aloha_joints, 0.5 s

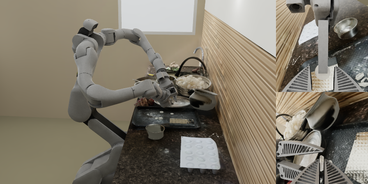R joints -50 -55 -23 -106 105 -57 -3, 369 -35 121, 31 80 -52, 39 -60 -69, 8. L joints -23 64 125 -114 -34 -7 -12, 369 -20 123, 30 -79 -53, -87 1 -50, 52. Base. Camera 370 -1748 816, -12 93 -34, 99 13 0
[-0.408, 1.112, 2.182, -1.988, -0.585, -0.120, -0.215, 0.43, -0.878, -0.968, -0.400, -1.850, 1.835, -0.997, -0.044, 0.07, 0.000, 0.000, 0.000]

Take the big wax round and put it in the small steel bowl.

[-0.410, 1.129, 2.183, -1.989, -0.583, -0.127, -0.230, 0.44, -0.906, -1.016, -0.357, -1.871, 1.870, -0.997, -0.039, 0.02, 0.000, 0.000, 0.000]
